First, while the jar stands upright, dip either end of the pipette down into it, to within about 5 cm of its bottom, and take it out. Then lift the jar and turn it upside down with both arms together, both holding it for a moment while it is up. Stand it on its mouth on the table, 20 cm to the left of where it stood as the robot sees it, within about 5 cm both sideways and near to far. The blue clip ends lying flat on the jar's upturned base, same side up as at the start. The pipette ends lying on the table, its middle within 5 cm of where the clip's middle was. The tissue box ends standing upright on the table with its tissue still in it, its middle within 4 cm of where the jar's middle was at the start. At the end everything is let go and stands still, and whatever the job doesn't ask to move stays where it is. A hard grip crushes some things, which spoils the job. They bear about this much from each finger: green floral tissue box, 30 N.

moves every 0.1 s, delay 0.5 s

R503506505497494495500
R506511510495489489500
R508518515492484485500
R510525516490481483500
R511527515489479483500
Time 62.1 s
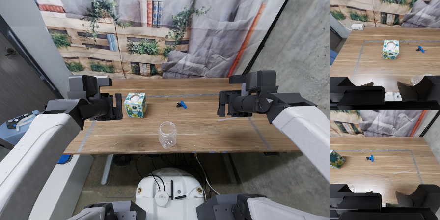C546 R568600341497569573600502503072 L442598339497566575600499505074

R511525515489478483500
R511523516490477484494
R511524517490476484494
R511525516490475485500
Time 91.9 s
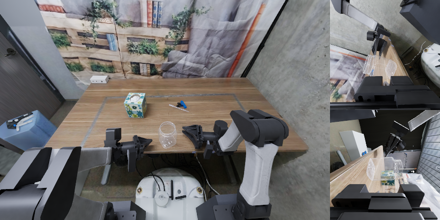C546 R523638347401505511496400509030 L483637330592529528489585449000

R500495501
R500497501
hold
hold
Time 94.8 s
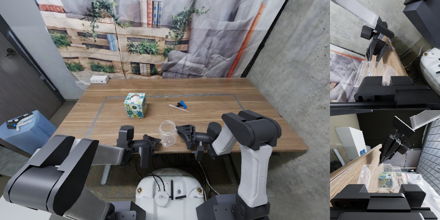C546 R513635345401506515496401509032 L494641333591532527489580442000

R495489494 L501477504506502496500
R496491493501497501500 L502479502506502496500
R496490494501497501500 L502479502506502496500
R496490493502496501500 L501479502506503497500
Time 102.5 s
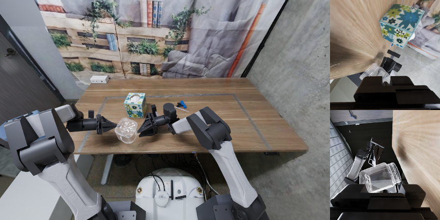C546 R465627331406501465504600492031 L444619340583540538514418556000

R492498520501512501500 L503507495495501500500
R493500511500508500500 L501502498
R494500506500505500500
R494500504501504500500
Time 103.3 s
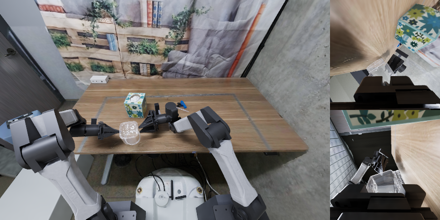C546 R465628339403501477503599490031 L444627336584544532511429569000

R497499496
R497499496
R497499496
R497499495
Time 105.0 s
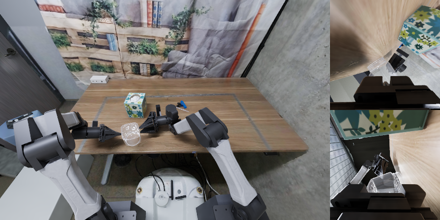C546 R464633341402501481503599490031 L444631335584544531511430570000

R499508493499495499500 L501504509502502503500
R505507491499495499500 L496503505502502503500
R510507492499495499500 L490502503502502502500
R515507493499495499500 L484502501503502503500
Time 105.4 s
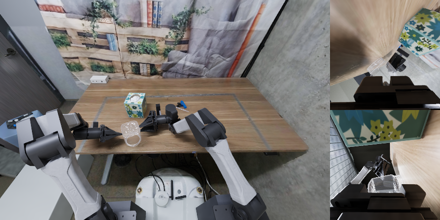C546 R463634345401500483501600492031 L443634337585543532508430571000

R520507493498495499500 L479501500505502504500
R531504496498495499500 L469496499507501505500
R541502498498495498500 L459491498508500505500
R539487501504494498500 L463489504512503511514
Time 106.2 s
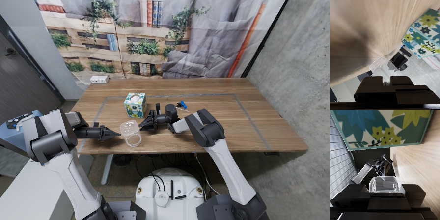C546 R465636346401500483501600491031 L439633336587542526510434575000

R520451510535498505500 L496483518514512521510
R524453514538501506500 L496479520516512522508
R528461518537505504500 L495478520516511523506
R530469521535508502500 L494477520517510523505
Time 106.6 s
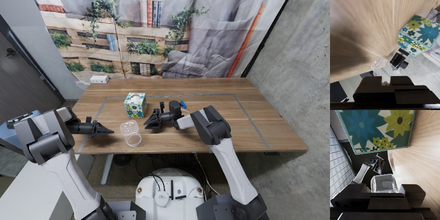C546 R469632349402506483507600493031 L433630338583550525523429567004

R532477522534510500505 L493475522518510524507
R534484521531511498505 L493473523520510524505
R537493518527512496500 L492471525521509524508
R538499518525513495500 L492471526522509524505
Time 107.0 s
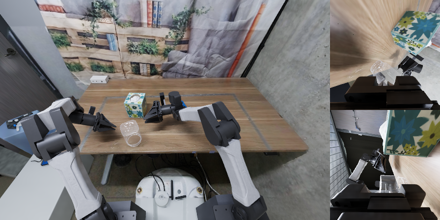C546 R472623352401510487508598518031 L435628344576562519544429555016

R540503518523515493500 L491471528522509524508
R541504519522515492500 L492470528523509524505
R543503521521516490500 L492470530523508524507
R544502522520516489500 L491471529523508524500
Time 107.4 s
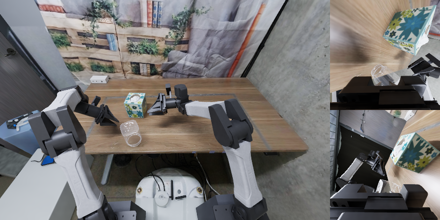C546 R478618360401514503514588545035 L437626350565574518563434541025

R546504522517517487500 L490469530524507523508
R547506522515517485500 L490467531524506523505
R549509522513516483500 L490465531525505523508
R550510523511516482500 L491464531525504522505
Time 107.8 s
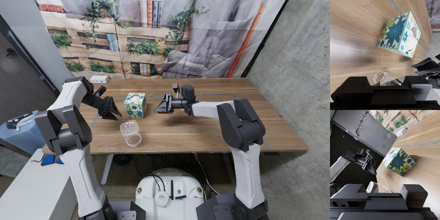C546 R487623367405521523531577556035 L438624358552582524579444523034

R550510523510515481500 L491464529525503521508
R550509523509514480500 L492468525522502520505
R538501515508509485500 L491474515515500515500
R538495519508508485500 L491476515515500515505
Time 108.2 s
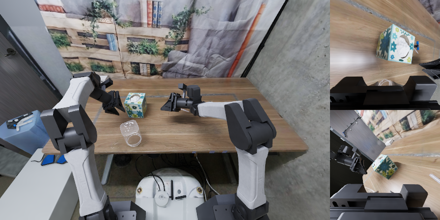C546 R497627376416531543553563557035 L438624368537586535591458507044

R540494523508509484500 L490474521519499516505
R534490520508507488500 L490472516517499513500
R537496522506507486505 L492468515517499513506
R541504521502508483505 L492466520520498514506
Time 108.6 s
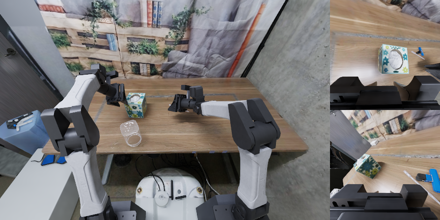C546 R509636382432546557573548549035 L439619378524583551597475495052

R533504518502505487500 L491468516517498512500
R534510519501505486500 L492472504511498508500
R534518515498504486500 L490473500508498505500
R534520515498504486500 L488472500507498503500
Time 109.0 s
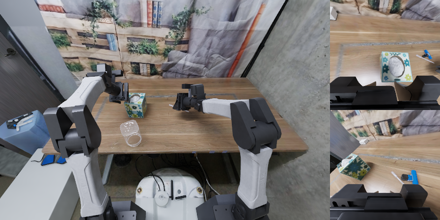C546 R517636387445553564583534543036 L439620385515578561599487492059

R528515511499502490500 L490470501508499503500
R526511510498502491500 L490469501508499502500
R523509508498501492500 L492472501507500502500
R522509509498501493500 L495482501505500501500
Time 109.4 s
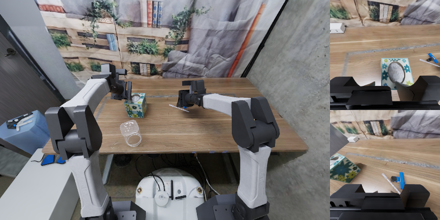C546 R524636393458560568590521537039 L440619389509573568600496492064

R521510507498500494500 L496493502
R520511505498500495500 L496501501
R519511504497500495500 L496503500
R518511504497500496500 L497503500
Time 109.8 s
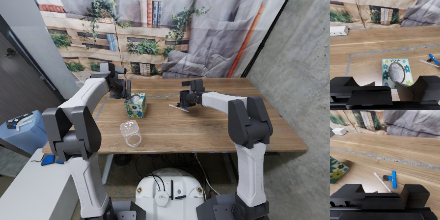C546 R530639397468565569594510533039 L439613389508570571600498491064

R518510505497499496500 L499503500
R516509503498499497500 L500503500
R514508502 L501503500
R512508500 L501503500
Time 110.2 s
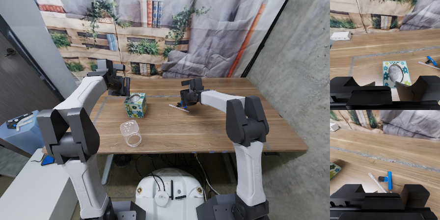C546 R533640398475568569595504531039 L438611389507568573600499491064

R510508500498497501500 L500503500
R510507500498497501500 L500503500
R509508500498497501500 L500503500
R508506500498498501500 L500503500
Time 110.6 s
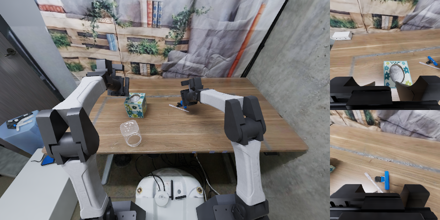C546 R535641400479569569596500529039 L438611389507568573600499492064

R502504498498497502500 L500503500
R497502497499497502500 L500503500
R495501497499498502500 L500503500
R497501498 L500503500
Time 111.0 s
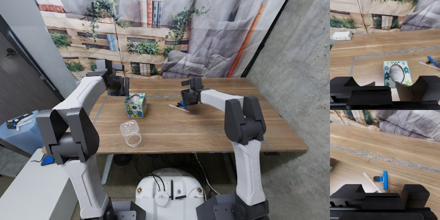C546 R537642400480569569596499528039 L438611389507568573600499492064

R498501498 L500503500
L500502500
L500503500
R496508511502500500500 L501510513501500500500
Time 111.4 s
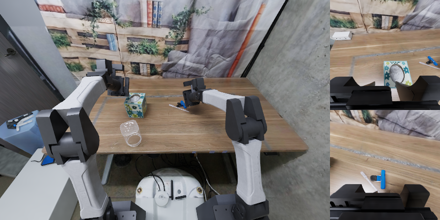C546 R538643400478570568595501530039 L438611389507568573600499492064

R493515523504501501500 L501517527503500500500
R494513521504501500500 L502518523
R496514513 L503521522
R497509510501501500500 L504514523502500500500
R498507510 L504510522502500500500
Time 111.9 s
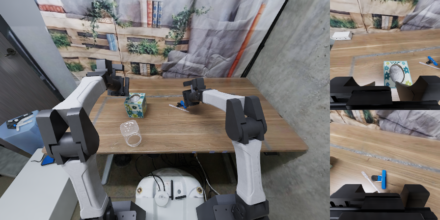C546 R538643400477570568595501531039 L438610390507567574600499492064

R499509507501501500500 L504513514
R500512503499501499500 L504515509498500500495
R500514502 L504517507497500500495
R499509503 L504513505
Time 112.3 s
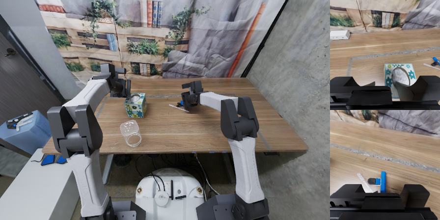C546 R537650405477569568595501531039 L437619396507567574600499492064

R500509502 L504508504
R500509501499501499494 L503502504500500500488
R500509501499501499494 L503501504500500500494
R500508501499501500488 L504501504500500500488
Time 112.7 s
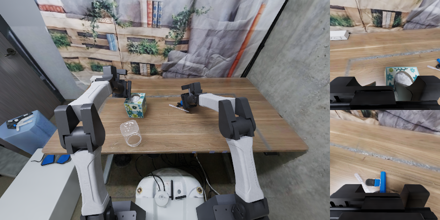C546 R537653406477570568595501531039 L437623399507568573600499492057

R500508500498501500488 L504501504500500500488
R500508499498501500494 L503501504500500500488
R499508497498500500489 L503501502500499500488
R500508497498500500494 L502500501500500500488
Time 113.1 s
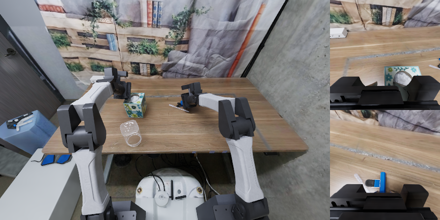C546 R537653406478569569595501530030 L437625399507569572600499492047

R500508496498500500489 L501499500500499500488
R500508497498500500494 L500499500500499500488
R500507497498500500494 L500499500500500500489
R500507497498500500494 L500499500500500500490
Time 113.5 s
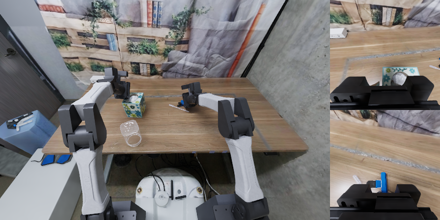C546 R537653407478569569595500530021 L437625400507569573600499492023

R500507497498500500504 L500499500500500500494
R500507497 L500499500500500500494
R500500498499500500500 L500493500501500500494
R500493499500500501500 L500487500503500500504
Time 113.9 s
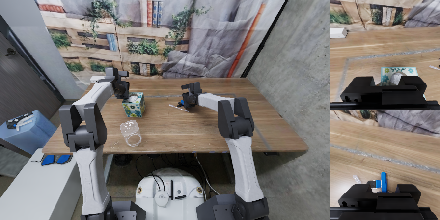C546 R537653407478569569595500530020 L437625400506569572600499492019

R499483500502500501500 L501477500505500500500
R499474501503500501500 L501468499506501500500
R499460502506500502500 L502456499509501500500
R499447504509500502500 L502444498511501500500
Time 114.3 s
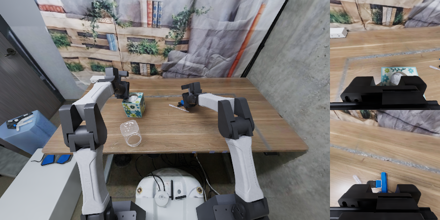C546 R537653407478569569595500530020 L437625400506569572600499492019

R499448504508500502500 L502445498511501501500
R499449504508500502500 L502446499511501501500
R498449505509500502500 L502450500511501500500
R498449506509500502500 L502455500510501500500
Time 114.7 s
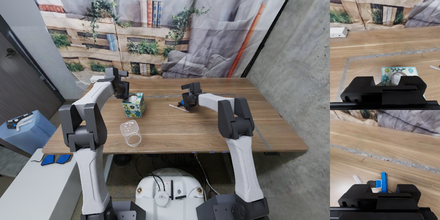C546 R537653407478569569595500530020 L437625400506569572600499493019

R498449506509500502500 L502459499509501500500
R498449506509500502500 L502459499509501500500
R498450507510500503500 L502462499508501500500
R498455507509500502500 L502471499507501500500
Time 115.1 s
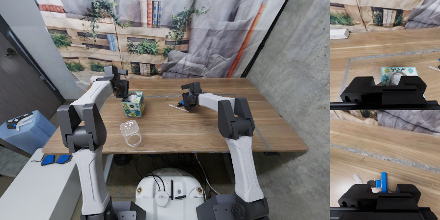C546 R537653406478570568595500530020 L437622399505568573600500493019

R498467505507500502500 L501485500504501500500
R499483503504500501500
R500498501 L501509500
R500505499 L501510500
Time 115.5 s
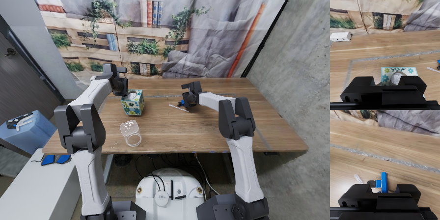C546 R537649407478568570595500530020 L437615399505565576600501493019

R500506499 L501510500
R500505499 L501510500
R500505499 L500510500
R500505499 L500510500
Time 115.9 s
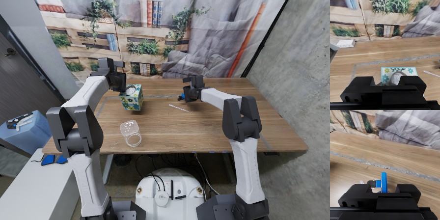C546 R536639408477563574595500530020 L437609400505560580600501493019

R500505499 L500509500
R500505499 L500509500
R500505499 L500509500
R500505499 L500509500
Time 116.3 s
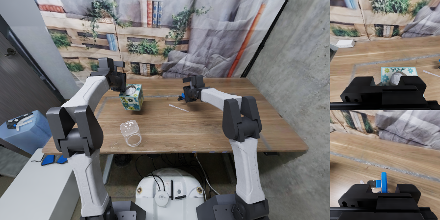C546 R536639408477563574595500530020 L437609400505560580600501493019

R500505499 L511507490
R500505499 L522505480500501500500
R500505499 L526499475
R500505499 L530476472505502499500
R500505499 L529457474511501499500
R500505499 L523453476511500499500
R500505499 L525461474509500499500
R500505499 L526472472507500499500
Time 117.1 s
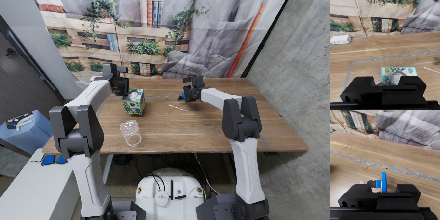C546 R536639409477563574595500530020 L443621394508566574599500490019

R500505499 L523480473505499499500
R500504499 L524481472505500499500
R500503499 L525479471506500499500
R500503499 L522478473506500499500
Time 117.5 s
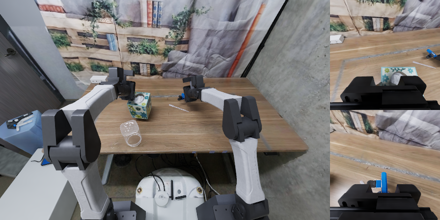C546 R536639409477563575595500530020 L453614387512561578599500485019

R500503500 L523479473506500498500
L523482472506500498500
L520485473505500499500
L521488473503501499500
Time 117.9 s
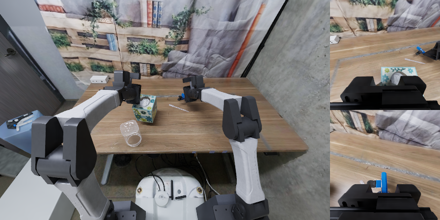C546 R536639408477563574595500530020 L462615378516561578598499481019

L522490472503501499500
L518490474503500499500
L520492473502501499500
L520494473501501499500
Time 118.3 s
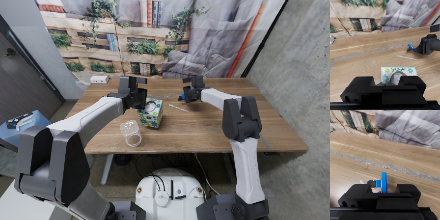C546 R536640408477563574595500530020 L472615369520560577597499476019

R500498501 L517495475501501499500
R500498500 L518498474500501500500
R500498500 L518501472500502500500
L514498478
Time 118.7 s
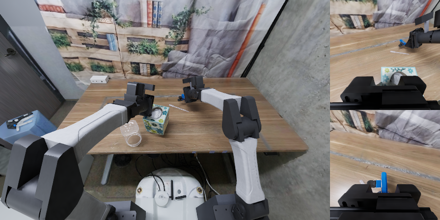C546 R536640408477563574595500530020 L480617360524562575596499471019

L508499484500500500500
L504500490499498501500
L501504494499498501500
L499510495497497502500
